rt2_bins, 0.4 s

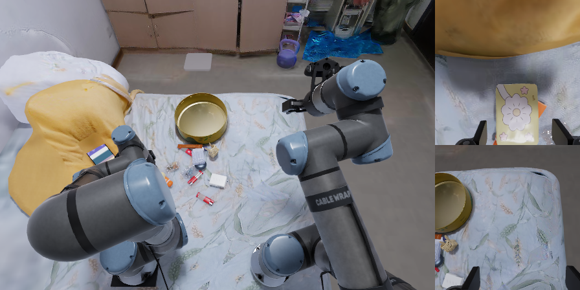R 374 -308 476, 51 2 -86, 0 -100 -3, 87. L 349 235 74, 1 -13 -99, 100 0 1, 69. Camera -133 -48 1048, 55 0 -83, 1 -100 0

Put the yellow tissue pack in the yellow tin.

0 128 128 128 128 128 128 1 128 126 117 128 128 128 52
